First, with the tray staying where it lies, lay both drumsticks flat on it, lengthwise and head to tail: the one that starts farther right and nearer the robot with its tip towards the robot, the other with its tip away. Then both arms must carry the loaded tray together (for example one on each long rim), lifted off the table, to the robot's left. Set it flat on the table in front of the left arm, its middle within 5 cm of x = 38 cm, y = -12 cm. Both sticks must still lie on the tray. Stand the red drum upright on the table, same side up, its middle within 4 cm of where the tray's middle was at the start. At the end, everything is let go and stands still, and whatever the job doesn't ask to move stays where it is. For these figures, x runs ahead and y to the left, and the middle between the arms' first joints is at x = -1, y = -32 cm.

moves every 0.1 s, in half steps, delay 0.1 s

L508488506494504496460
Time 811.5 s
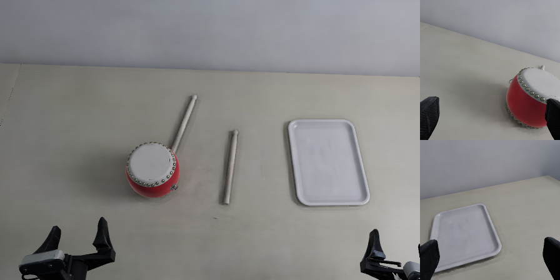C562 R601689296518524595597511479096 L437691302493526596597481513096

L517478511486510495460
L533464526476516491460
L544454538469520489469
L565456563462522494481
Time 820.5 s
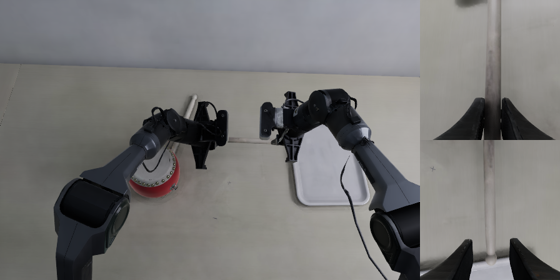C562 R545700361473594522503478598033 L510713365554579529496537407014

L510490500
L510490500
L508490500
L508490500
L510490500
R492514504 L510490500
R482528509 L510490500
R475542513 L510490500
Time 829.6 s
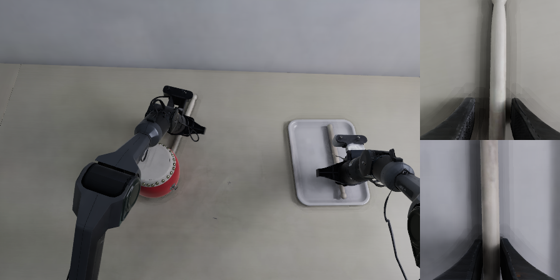C562 R593734348498596526600502501014 L484734387512589543595501470031

L500506492
R500500500502500500514 L500506492496500502469
R500500500502500500512 L500506492496500502469
R502476498500500500509 L500506494498500500482
R502452496 L502506492498500500487
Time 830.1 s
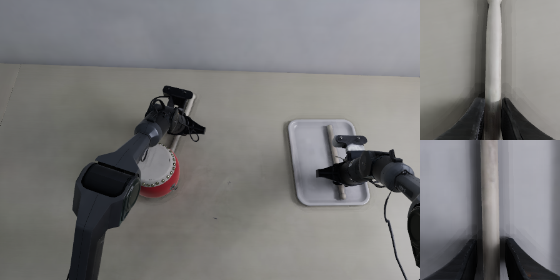C562 R593734348498596527600502501025 L484734387512590543596501470014

R525432513498502508500 L508486502498500500487
R546420532499504516500 L514466509498500500487
R564434549495502528500 L546444508500500496490
R569452557492498534500 L572432501504498492490
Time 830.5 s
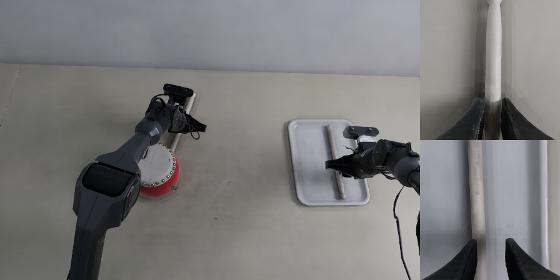C562 R599725351494596527600507499025 L485731389513589543596500471014

R561478551492494534500 L613442473503496484490
R550494542494492532500 L640452451501492480490
R529506527495492524500 L657462436497488474490
R517510517497492516500 L663470430495484470490
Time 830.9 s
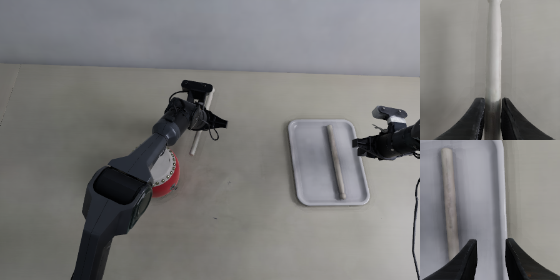C562 R610722361477594525597524498025 L503724385518588545596493474014

R502508506498494510500 L661470428494480466490
R496502500498496506500 L661470430494476462490
R494496498 L661470432494476460490
R494496498 L661470434494478458490
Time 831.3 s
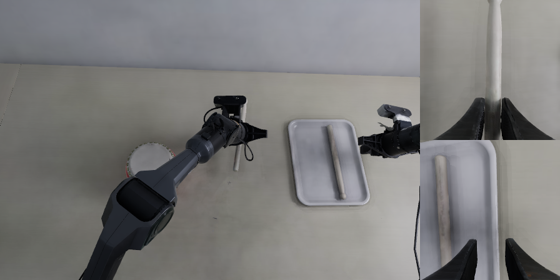C562 R612723362472593525596529500025 L529721373528585544596476485014

R494496498 L649478437492482460490
R494496498 L639482441492484464490
R494496498 L622488450494488468490
R494496498 L612492457495490472490
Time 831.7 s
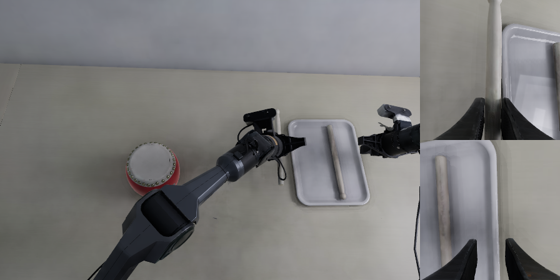C562 R612723362472593525596529500025 L556719362542579544589455498014

R496496498 L591504472497494478490
L575512482497496482490
L550520494500498490490
L530524503500498494490
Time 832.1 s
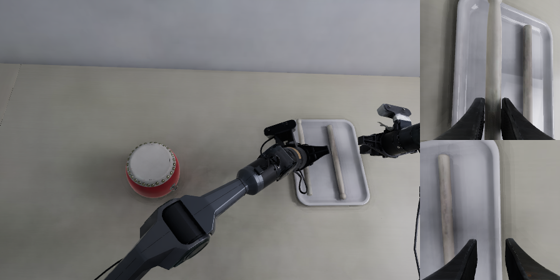C562 R611723362471593524596530500025 L568721357548576544585447501014

L516512505
L508500504
L506492502
L506488502
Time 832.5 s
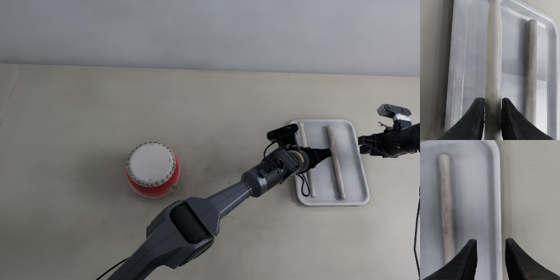C562 R611723362471593524595530500025 L570725358548576543584446503014

L506488502
L504488502
L504490502
L504490502
L504490502
L504490502
L504490502
L504490502
L504490502
L504492502
L504492502
L504492502
L504492500
L502494500
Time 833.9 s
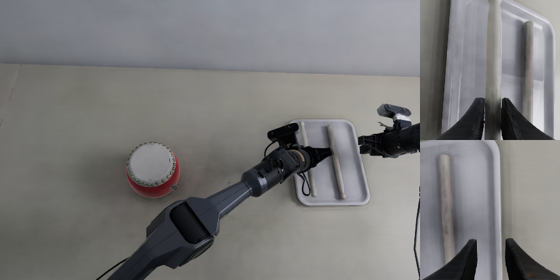C562 R611723362471593524595530500025 L571724358548576544584445503014

L502496500
L502496500
L502496500
L502496500
L500496502
L502496502
L502496500
L502496500
L502496500
L506512504
L510528508
L512536509
L512538509502502500490
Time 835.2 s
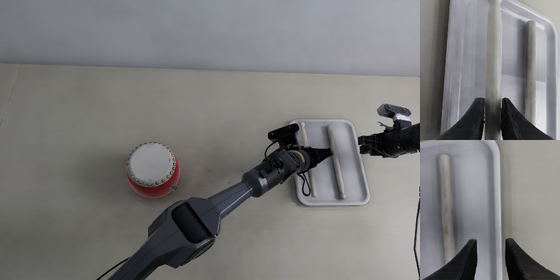C562 R611723362471593524595530500025 L572727359548576544584445503014

L510528508
L510518508
L508506506
L506500502
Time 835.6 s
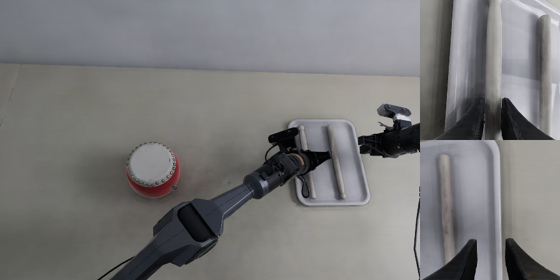C562 R611723362471593524595530500025 L573732360548576544584445502014

hold
hold
hold
L502496500502502500540
L502494500502502502540
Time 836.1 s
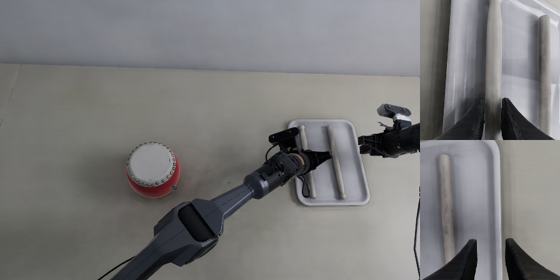C562 R611723362471593524595530500025 L573732360549575544583445502017

L492478496500502502537
L475472489498500504517
L442460495494496508500
L420442502490492508500
